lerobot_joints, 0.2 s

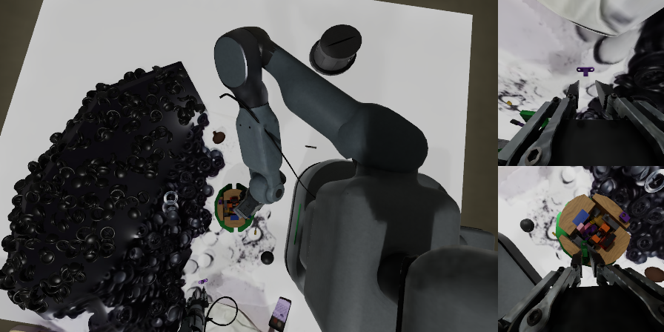R joints 22 60 -109 125 104 -15 44, 252 -46 212, 18 23 -96, 82 -57 2, 15. L joints 2 -31 85 -73 137 -11 -25, 393 358 69, 11 -25 -96, 90 43 -1, 30. Camera 246 -89 1187, 2 -12 -99, -99 -16 0
{"right_j1.pos": 22.3, "right_j2.pos": 60.0, "right_j3.pos": -108.5, "right_j4.pos": 125.0, "right_j5.pos": 103.9, "right_j6.pos": -14.9, "right_j7.pos": 43.5, "right_grip.pos": 15, "left_j1.pos": 2.0, "left_j2.pos": -30.9, "left_j3.pos": 85.3, "left_j4.pos": -73.2, "left_j5.pos": 136.6, "left_j6.pos": -11.4, "left_j7.pos": -25.1, "left_grip.pos": 29}

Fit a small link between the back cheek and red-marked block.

{"right_j1.pos": 22.3, "right_j2.pos": 60.0, "right_j3.pos": -108.5, "right_j4.pos": 125.0, "right_j5.pos": 103.9, "right_j6.pos": -14.9, "right_j7.pos": 43.5, "right_grip.pos": 15, "left_j1.pos": 2.1, "left_j2.pos": -30.8, "left_j3.pos": 85.4, "left_j4.pos": -73.2, "left_j5.pos": 136.6, "left_j6.pos": -11.4, "left_j7.pos": -25.0, "left_grip.pos": 29}
